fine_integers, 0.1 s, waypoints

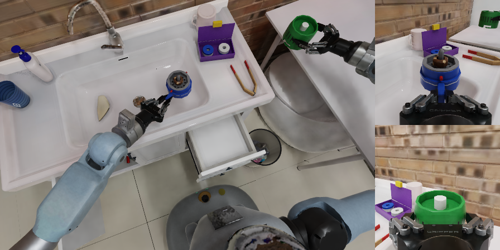R 578 -499 714, 87 43 -25, 44 -90 0, 93. L 531 22 638, 52 -74 -43, -82 -57 0, 14. Camera 201 73 1339, 28 -10 -95, -34 -94 0
57797,-49929,71433,-22279,-5214,-17199,9300,53141,2168,63797,20414,-10673,12923,1393

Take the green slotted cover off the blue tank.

58061,-56908,68468,-23064,-3860,-17717,6994,53140,2154,63809,20343,-10770,12876,0
